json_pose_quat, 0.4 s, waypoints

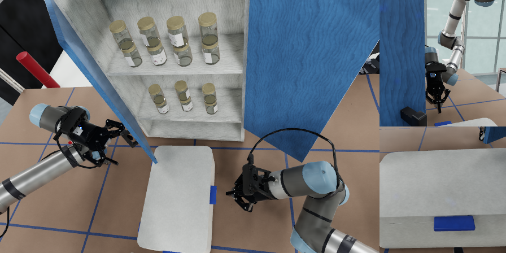R 356 -176 144, 0 74 -67, 100 0 0, 0. L 421 140 332, -29 -92 -26, -95 30 0, 88. Camera 149 -198 923, 51 20 -84, 10 -98 -18
{"right": {"position": [0.356, -0.176, 0.144], "rotation": [0.286, -0.648, -0.646, -0.286], "gripper": 0.000}, "left": {"position": [0.421, 0.140, 0.332], "rotation": [0.492, 0.471, -0.638, 0.360], "gripper": 0.088}}

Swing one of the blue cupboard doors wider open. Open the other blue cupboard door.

{"right": {"position": [0.357, -0.177, 0.145], "rotation": [0.286, -0.645, -0.647, -0.287]}, "left": {"position": [0.418, 0.150, 0.332], "rotation": [0.496, 0.459, -0.647, 0.352]}}
